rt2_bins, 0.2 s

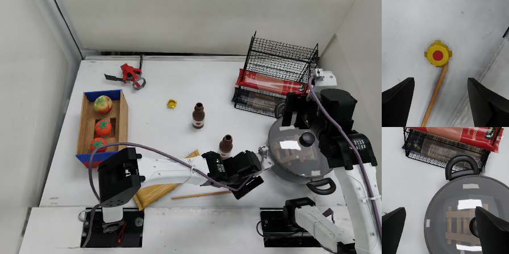R 271 -280 297, 87 1 -49, 2 -100 2, 79. L 117 -122 89, 25 -52 -82, -89 -46 2, 62. Camera -155 46 951, 49 -1 -87, 0 -100 1

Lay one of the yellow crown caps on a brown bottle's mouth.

0 128 129 127 130 127 127 23 128 128 128 128 128 128 75
